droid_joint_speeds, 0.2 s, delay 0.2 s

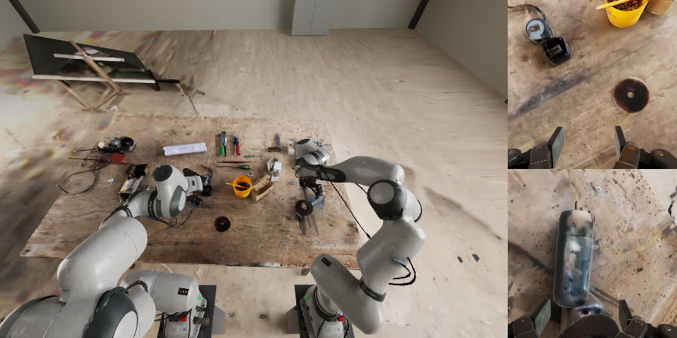R joints 128 -47 -116 -108 -51 97 84, 518 -338 110, -33 -25 -91, -70 -58 42, 78. L joints -6 -34 4 -162 -1 141 28, 396 281 258, 24 -6 -97, -49 -87 -7, 58. Camera -117 -15 1149, 63 1 -78, 0 -100 -1

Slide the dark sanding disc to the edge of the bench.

[-0.24, 0.02, 0.22, -0.10, 0.04, -0.02, -0.48, 0.07, -0.13, 0.53, -0.02, 0.21, 0.02, 0.13, 0.21, 0.51]
